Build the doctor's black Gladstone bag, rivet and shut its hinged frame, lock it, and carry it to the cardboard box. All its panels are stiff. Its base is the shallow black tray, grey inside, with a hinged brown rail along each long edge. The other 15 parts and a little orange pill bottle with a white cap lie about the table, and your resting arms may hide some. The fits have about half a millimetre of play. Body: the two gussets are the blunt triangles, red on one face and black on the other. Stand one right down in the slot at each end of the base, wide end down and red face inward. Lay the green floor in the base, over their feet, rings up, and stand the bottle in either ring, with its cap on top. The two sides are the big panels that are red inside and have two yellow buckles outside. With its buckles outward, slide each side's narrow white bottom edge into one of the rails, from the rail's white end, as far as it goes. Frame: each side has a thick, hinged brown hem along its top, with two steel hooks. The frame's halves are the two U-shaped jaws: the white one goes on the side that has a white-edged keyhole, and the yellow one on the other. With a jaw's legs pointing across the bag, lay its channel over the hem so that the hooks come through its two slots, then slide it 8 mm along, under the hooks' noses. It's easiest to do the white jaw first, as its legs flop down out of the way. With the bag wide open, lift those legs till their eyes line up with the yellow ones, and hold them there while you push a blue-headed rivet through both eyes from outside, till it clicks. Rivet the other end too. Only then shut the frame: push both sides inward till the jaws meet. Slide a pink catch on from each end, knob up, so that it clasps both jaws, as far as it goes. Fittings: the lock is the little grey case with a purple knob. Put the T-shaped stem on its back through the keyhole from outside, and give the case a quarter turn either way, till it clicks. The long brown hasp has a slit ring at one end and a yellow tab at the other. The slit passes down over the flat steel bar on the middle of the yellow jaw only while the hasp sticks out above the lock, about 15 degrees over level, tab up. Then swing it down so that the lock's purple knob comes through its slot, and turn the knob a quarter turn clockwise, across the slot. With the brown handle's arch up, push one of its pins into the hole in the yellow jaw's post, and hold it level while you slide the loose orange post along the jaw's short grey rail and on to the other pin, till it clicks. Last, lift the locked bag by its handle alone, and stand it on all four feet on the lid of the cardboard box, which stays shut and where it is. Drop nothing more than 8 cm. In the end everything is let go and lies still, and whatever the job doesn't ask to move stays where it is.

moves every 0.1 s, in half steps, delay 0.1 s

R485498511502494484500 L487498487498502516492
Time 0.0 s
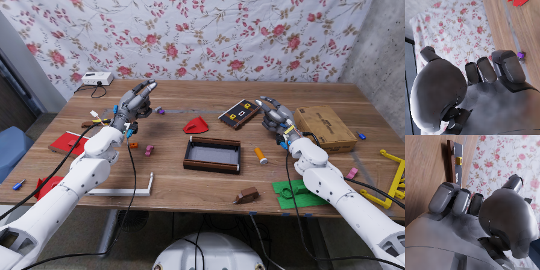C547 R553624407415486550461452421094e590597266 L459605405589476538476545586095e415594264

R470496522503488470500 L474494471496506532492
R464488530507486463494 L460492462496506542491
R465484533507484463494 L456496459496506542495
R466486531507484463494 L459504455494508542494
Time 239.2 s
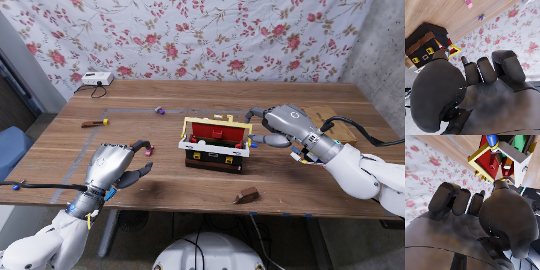C547 R533607358441567545516564425030e626568245 L458622340536565567487432572034e381558241

R438500518502482500500e468550538 L439520487490486491500
R424502519500478500500e461556550 L427520489490484491500e503494443
R448494518502484500500 L444520485491486494500
R448494518504486501500 L444522485489486495500
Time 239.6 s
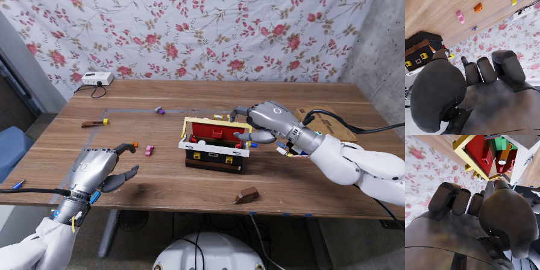C547 R523609360437568538525564427030e621575252 L448624340534566567478437574034e381557234

R437504516502486500500 L439518487489486493500
R423508514500482502500 L426516491490484491500e502488459
R443502513501486502500 L445514489491488494500e506498458
R447502516502488500500 L443518488491486496500
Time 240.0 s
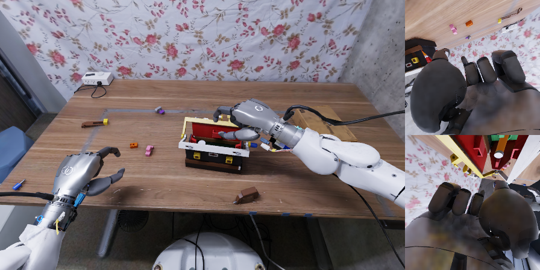C547 R511611362433567531531564430030e615581260 L437627339532569565468443576034e381555228

R437506516502486499500 L435516488489484493500
R421508512502482500500 L424518490490482491500
R444502511502488500500 L449512492493488494500e514510450
R445502514502488500500 L447512491493488494500e519516439
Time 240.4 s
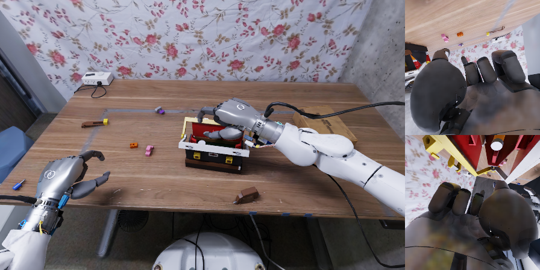C547 R498613364430567525538565434030e606585270 L425630337529572563458450576034e382553222

R435508513500484500500 L428512491492482492500
R423510514500482500500 L416516490490480491500
R443500513502488500500 L445512491491486494500e519512453
R473494508 L445512491491486496500e525518446
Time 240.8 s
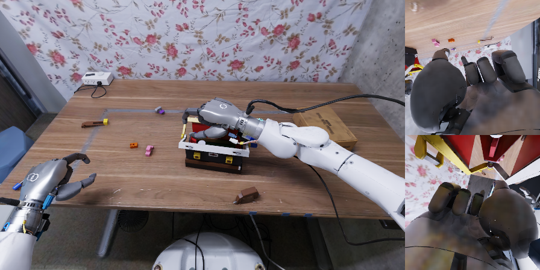C547 R488615366428567518544564437030e599586278 L414631337527574562449457574034e384554215

R493496502 L428510491492482492500
L417510494492480492500
L444510493493486494500
L447510491493488494500e517510473
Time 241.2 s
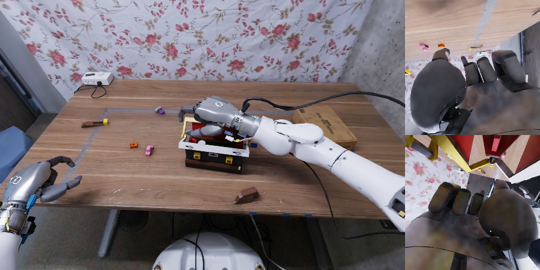C547 R486615367428567518544565438030e597586280 L402633336524576560439464571034e387556209

L436512491490486491500e517510473
L416512492490480491500
L443504497495486495500
L446508493493488496500
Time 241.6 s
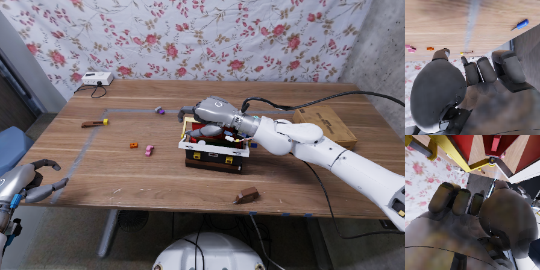C547 R486615367428567518544565438030e597586280 L391635335523579557431472567034e389557205

L434514492491486494500
L417514493489482493500
L446510493493488494500
L448504496495488495500
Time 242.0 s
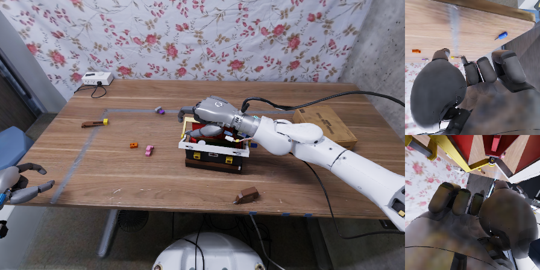C547 R486615367428567518545565438030e597586280 L379638334522581554424480562034e389556205

L436510493491486494500
L419512493491482494500
L445504497495488497500
L445506497495488495505
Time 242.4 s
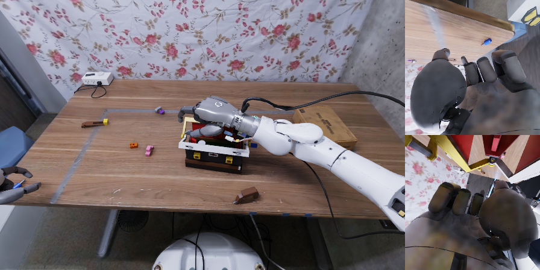C547 R486615367428567518545565438030e597586280 L368640332521583551418487555034e388556205

L435508497492486492505
L423510496491484494500
L446502501497490497500
L456502502497492497500
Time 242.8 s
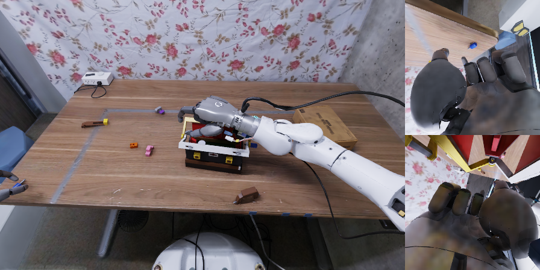C547 R486615367428567518545565438030e597586280 L357642331521585549413494548038e388557207

L461504501495492497500
L459502500497492497500
L467500500499494498500
L473500500499494498500
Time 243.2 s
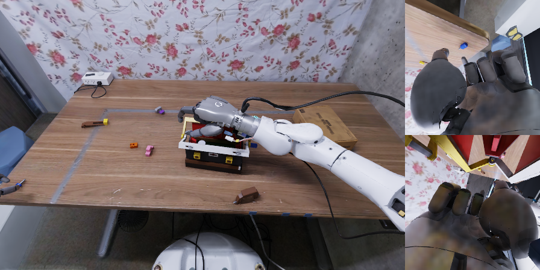C547 R486615367428567518545565438030e597586280 L349644331521586547410498544038e387557209

L479500501
L481500502498496500500
L482502500
L482500500498498500500
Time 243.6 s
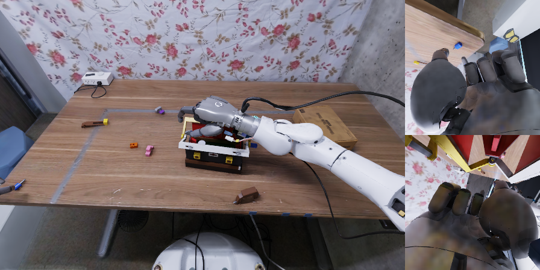C547 R486615367428567518545565438030e597586280 L346644331520586546409499541038e387557210

L482500500499496498500
L485498501
L493498502
L496498501
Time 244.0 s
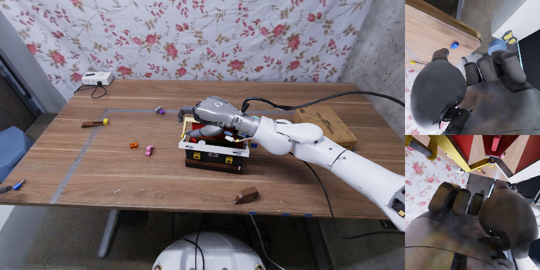C547 R486615367428567518545565438030e597586280 L344644331521586546408501540038e387558210

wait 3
L500514510500496502500
L502528517
L509530521500496500500
L505520515
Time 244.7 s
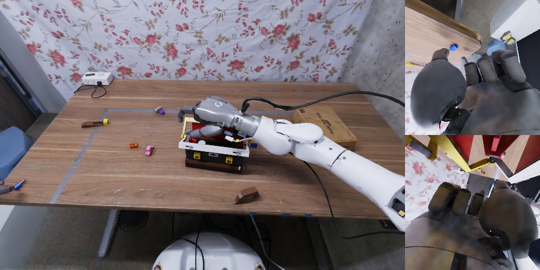C547 R486615367428567518545565438030e597586280 L343648332519587546407500538038e387560212

L505514515502496500491
L503514511502498500491
L505514512
L502512509
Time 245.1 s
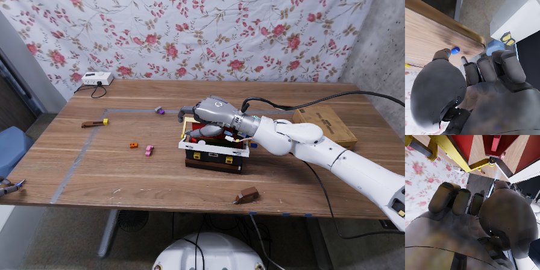C547 R486615367428567518545565438030e597586280 L344652335518587546407500536032e387563215

L502506507
L502508507500500500487
L501512506500500500487
L501510504500500502495
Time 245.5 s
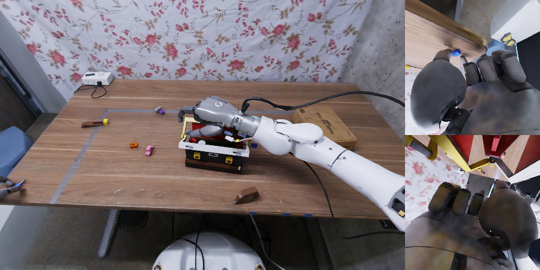C547 R486615367428567518545565438030e597586280 L345653336518587547407501536021e387564216

L501504502500500502483
L501500502500500500482
L501500502502500500490
L501500502502500500490
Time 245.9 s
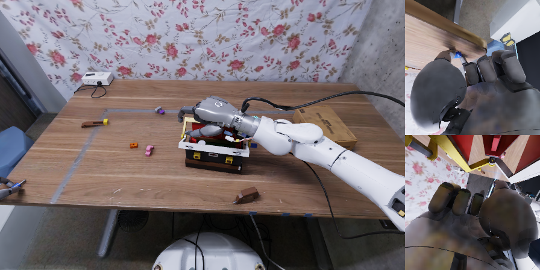C547 R486615366428567518545565438030e597586280 L345654336518587547407500536012e388565217

L502500500500500500490
hold
hold
hold
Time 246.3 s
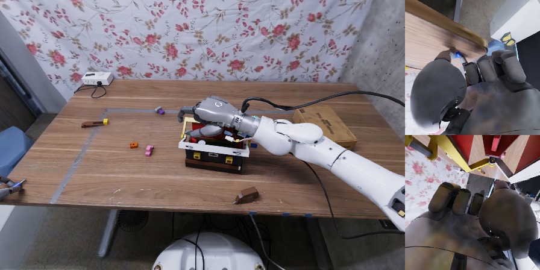C547 R486615366428567518545565438030e597586280 L345654336518587547407500536012e387564217

hold
L506472501
L510442502500502500490
L535446510502512500490
L556468514500518500490
L569486514498520500490
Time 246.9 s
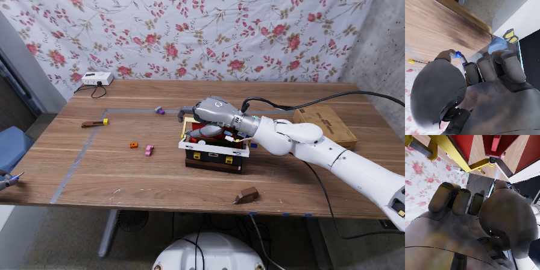C547 R486615366428567518545565438030e597586280 L351645338521586546409500541012e386560214

L571488519500520500490
L573490522500520498490
L573492522500522498490
L548496514500514500490
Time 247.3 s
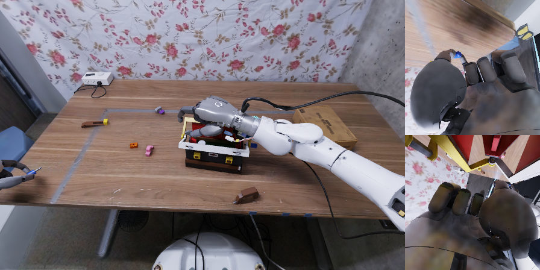C547 R486615366428567518545565438030e597586280 L364643342528586544415500553012e385558215

L548498514500514500490
L562496517498518500490
L575494522500522500490
L550494516500516500490
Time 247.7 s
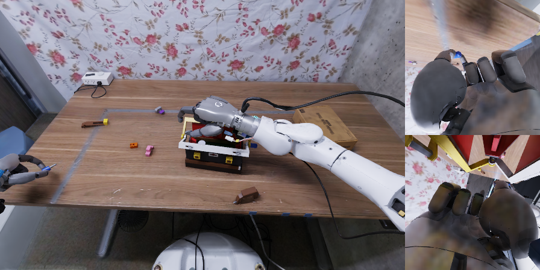C547 R486615366428567518545565438030e597586280 L375641346533586540422500562012e384557216

L548496514500516500490
L559492520500518500490
L572492524500522498490
L551492518500516498490
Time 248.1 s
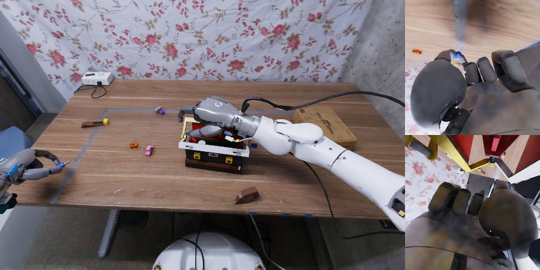C547 R486615366428567518545565438030e597586280 L386641348538585536430501571012e383555219

L549492518502516500490
L561492521502518500490
L574490526500522500490
L549490520500516500490
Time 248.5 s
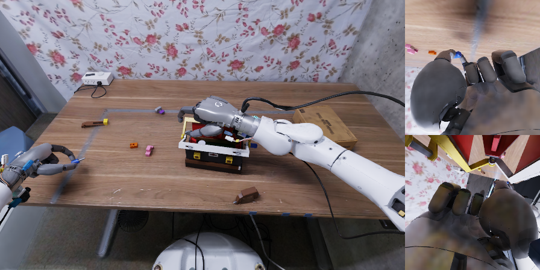C547 R486615366428567518545565438030e597586280 L397640351542585531438502579012e382555223

L549488520502516500490e503514513
L559492520502518500490e505520515
L572488527503520497490
L548488522502514499490
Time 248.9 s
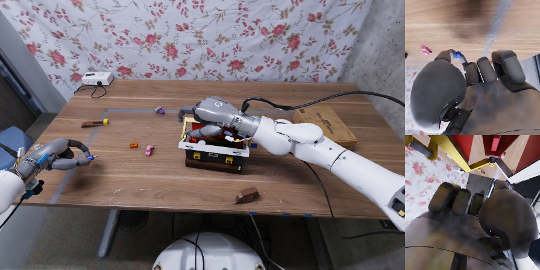C547 R486615366428567518545565438030e597586280 L407639354545585527447501585012e382557226

L546488523502516500490
L558490524502518500490e505522524
L572488527502522500490e508528527
L546486523502512499490
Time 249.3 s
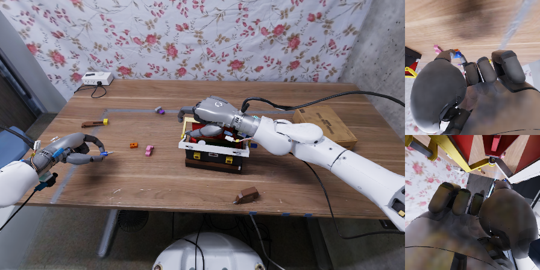C547 R486615366428567518545565438030e597586280 L418638357549585521458501591012e382559231

L548484524502514499490
L558488524502518499490
L572488527502522499490e510530535
L543488525502514500490e511528521
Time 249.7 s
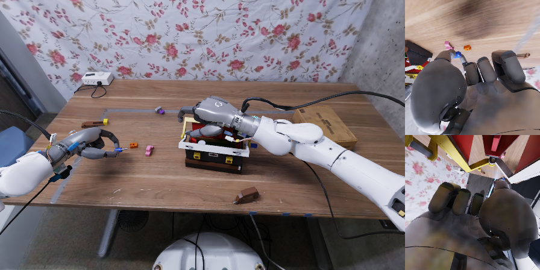C547 R486615366428567518545565438030e597586280 L430637360552584516469502595012e383562236

L545484527502512499490
L556486526502516499490
L572486527503520497490
L545486525502512499490
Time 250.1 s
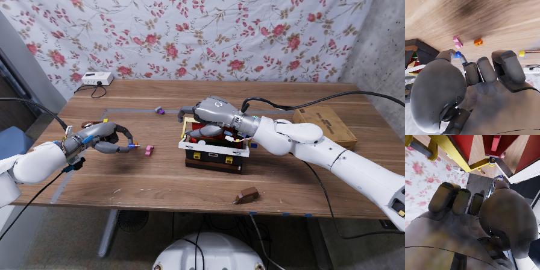C547 R486615366428567518545565438030e597586280 L440635363554584510480501598012e385567241

L545486527502512499490
L557488526502518499490
L574486528502522499490
L547484526504512499490
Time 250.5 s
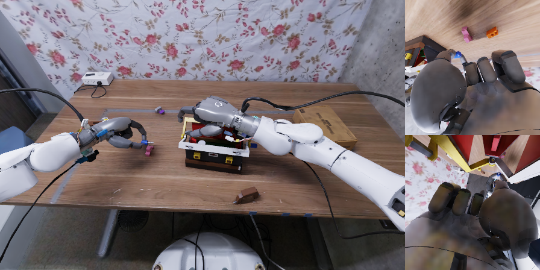C547 R486615366428567518545565438030e597586280 L453634367555583502494501600012e388572249

L545482527504510499490
L548490522502512499490
L553490519500514498490
L543490519500510498490
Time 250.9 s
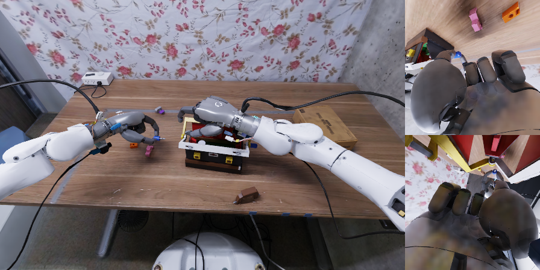C547 R486615366428567518545565438030e597586280 L462633370556583499502500600012e391575255

L527490517502506499490
L522494509
L519498505
L522498501500502500490
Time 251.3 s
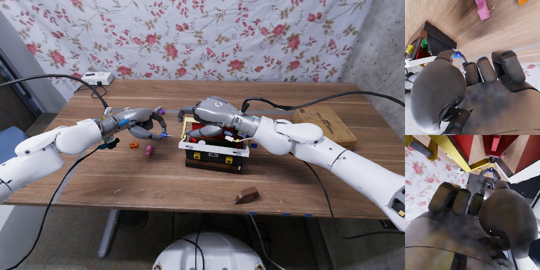C547 R486615366428567518545565438030e597586280 L466632372556583498504500600012e393577258

L521496499
L518496500
L518498500
L518498500
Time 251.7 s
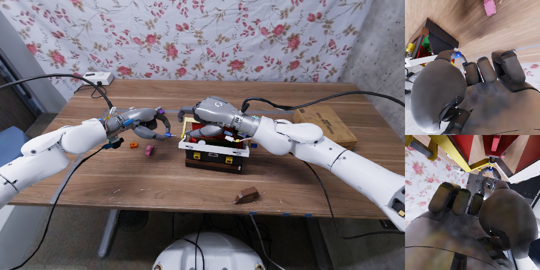C547 R486615366428567518545565438030e597586280 L470632372556583498505500600012e394578259

L514498501500502500490
L508498502
hold
hold
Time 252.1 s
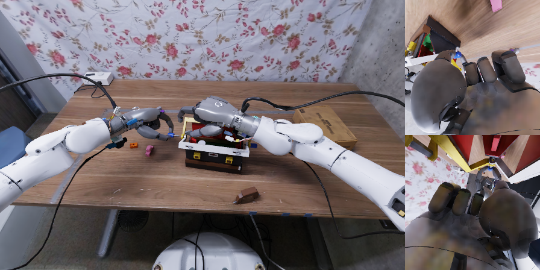C547 R486615366428567518545565438030e597586280 L472631372556583497506500600012e395579259

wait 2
L503498497502498509490
L508498492503496515490
L513494487503498513490
L509498490
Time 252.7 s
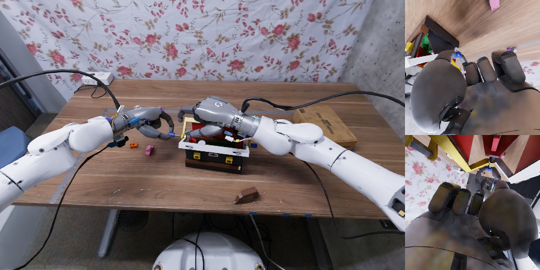C547 R486615366428567518545565438030e597586280 L473631372551586499504498600012e394578259

L501500494
L497502497
L497502497
hold
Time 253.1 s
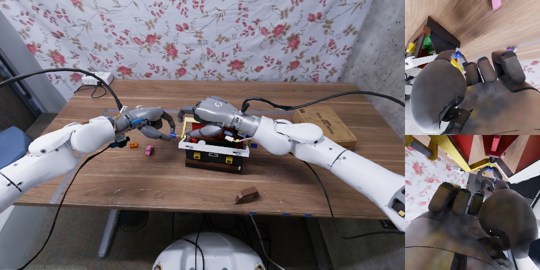C547 R486615366428567518545565438030e597586280 L473631371549587500504498600012e394578258

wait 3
L506500499
L511500498500498498490
L513500499
L513500497
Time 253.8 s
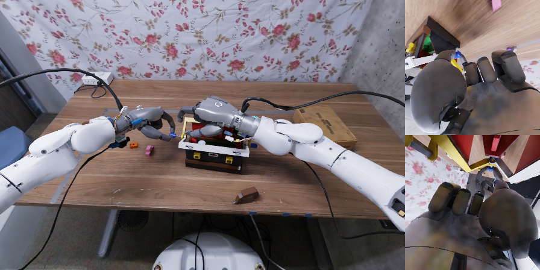C547 R486615366428567518545565438030e597586280 L474631371549587500503498600012e394578258

L511500498
L511500498
L513502497
L517500496
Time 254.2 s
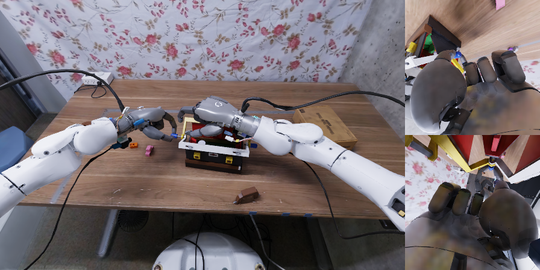C547 R486615366428567518545565438030e597586280 L475631371550587500503498600012e395579257

L519500496
L519500496
L519500496
L519498496
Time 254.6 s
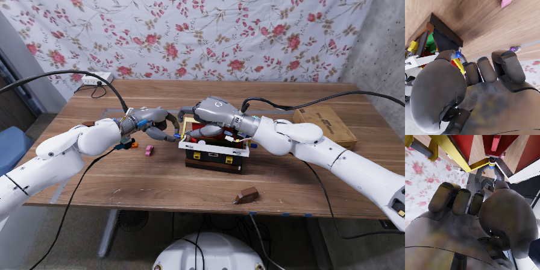C547 R486615366428567518545565438030e597586280 L478631370550587501502498600012e395580257

L517498496
L511498497
L506498499
L506498499
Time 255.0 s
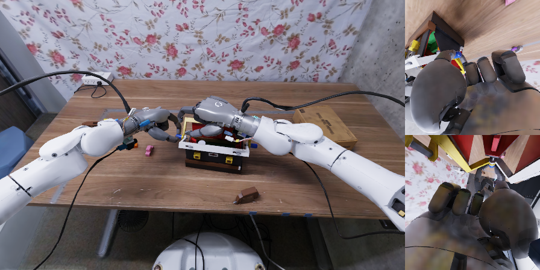C547 R486615366428567518545565438031e597586280 L479631370550587500502498600012e396580257

L506498499
L506498499
L504498499
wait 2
L506500499
L511500498
L509500496
L509498496
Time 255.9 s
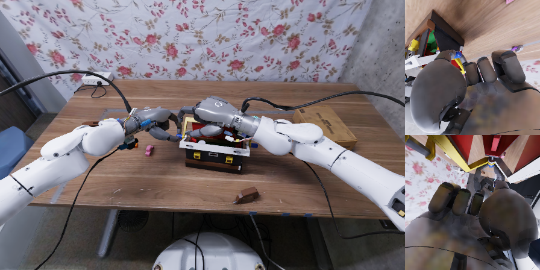C547 R486615366428567518545565438031e597586280 L480631370550587501502498600012e396581258

L507500496
L505500495
L505500495
L505500495
L505500497
hold
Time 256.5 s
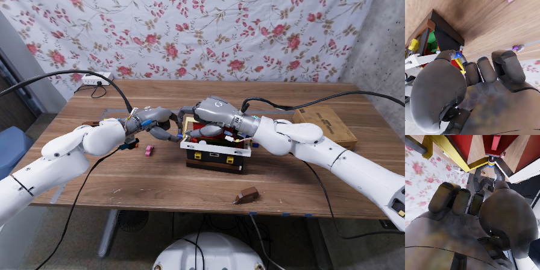C547 R486615366428567518545565438031e597586280 L480631370550587501502498600012e396581258

hold
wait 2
L496500499
L492500500
L489500502
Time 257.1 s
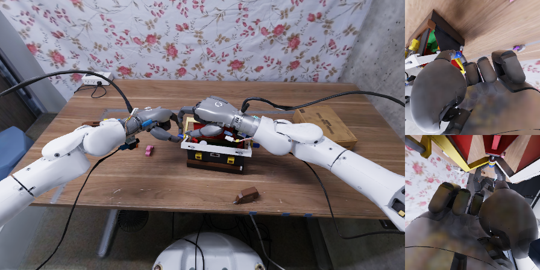C547 R486615366428567518545565438031e597586280 L481631369550586500503498600012e396581258

L485502505
L484502506
L484504506
L486504507
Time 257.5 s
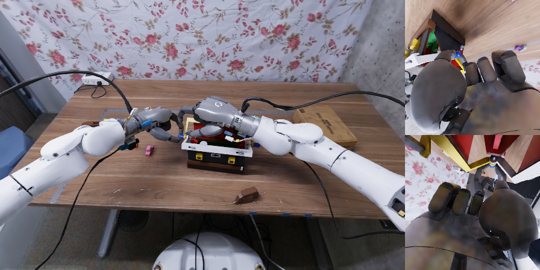C547 R486615366428567518545565438031e597586280 L481631369551586500504498600012e396581258

L486502507
L486502507
L486502507
L488502505
L491502504
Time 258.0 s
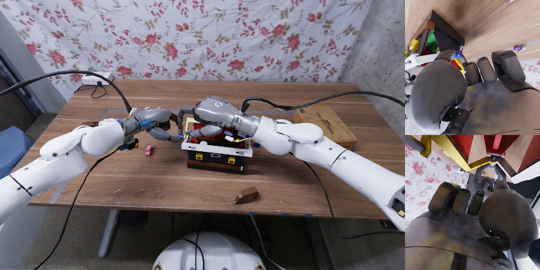C547 R486615366428567518545565438031e597586280 L480631369550586500504498600012e396580258

L495502503
L496500501
L498500501
hold
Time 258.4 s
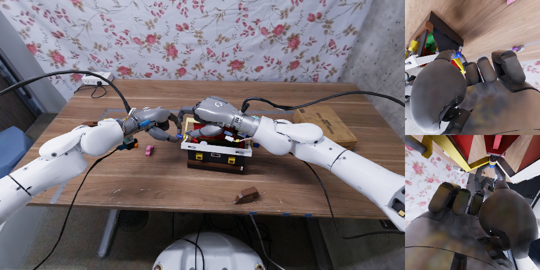C547 R486615366428567518545565438031e597586280 L479631370550587500503498600012e396580258

hold
hold
R530496497500506500500
R560490492500512498500
R579492488499516496500
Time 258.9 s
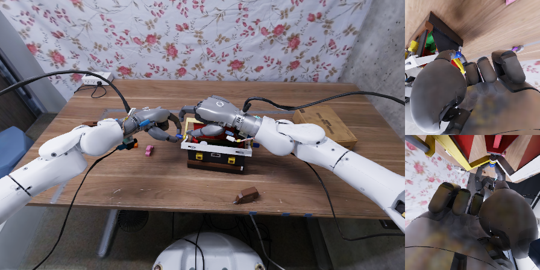C547 R490613366428567521542565437031e600586277 L479631370550587500503498600012e396580258

R552502488499510498500
R551502485499510498500
R563496486499514498500
R579492486500516498500
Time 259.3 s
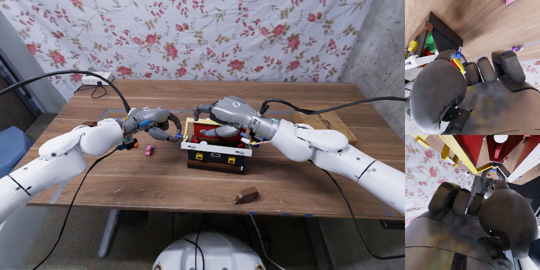C547 R500611365431567526538565434031e607584270 L479631370550587500503498600012e396580258

R552502488499510498500
R550502487499510498500
R561494486499514498500
R577492486499516496500
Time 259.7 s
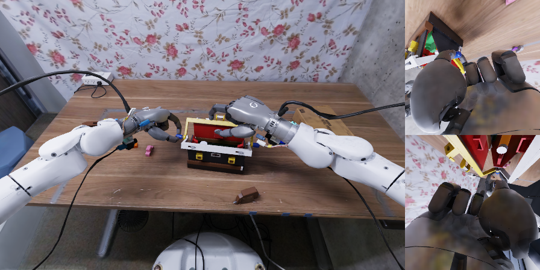C547 R513609363434568533532565431031e615580261 L479631370550587500503498600012e396580258

R549502485499510496500
R549504485499510498500
R561498484499514498500
R578498484499520496500
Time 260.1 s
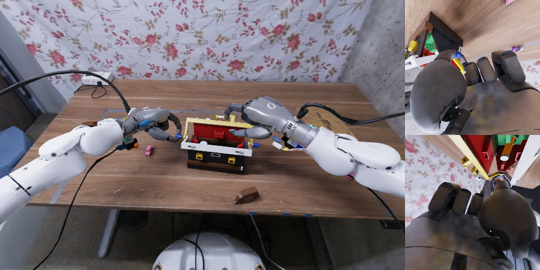C547 R523608362438569538528564429031e621574254 L479631370550587500503498600012e396580258

R547506485499512498500
R544514478497514497500
R560512480499522496500
R567514477499524496500e516470440
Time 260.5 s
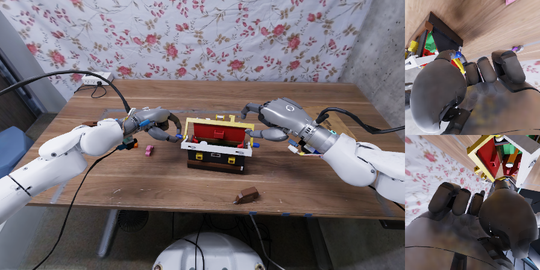C547 R534606361444569546519564426031e626568246 L479631370550587500503498600012e396580258

R553532467497526495500e503496429
R547544466497534495500
R525536471494522499500
R505540472494518499500
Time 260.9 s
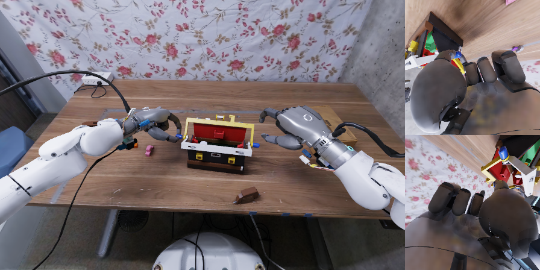C547 R545610357457571556507565424031e627566235 L479631370550587500503498600012e396580258

R502538484499524496500e473544459
R496540481498524500500e467552457
R494524484497512503500
R496518491500510502505
